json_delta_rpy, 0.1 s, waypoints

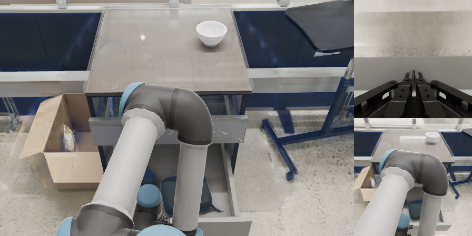R 398 48 -392, 16 -1 -99, 2 100 0, 1. Camera -283 -12 829, 72 -3 -69, -4 -100 0

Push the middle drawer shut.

{"arm": {"position": {"x": 109.9, "y": -4.5, "z": 0.0}, "rotation": {"roll": -0.3, "pitch": -7.9, "yaw": 0.0}, "grip": 0.00}}
